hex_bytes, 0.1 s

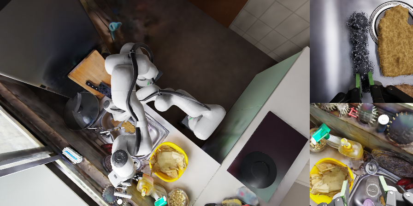R -132 989 -286, 4 88 -48, -100 7 4, 60. L -266 1558 110, 32 92 -21, -52 -1 -85, 16. Camera 1418, 0 99 15, 100 0 0

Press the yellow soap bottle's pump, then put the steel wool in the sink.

80080080080080080051C7FD802805800800800F41
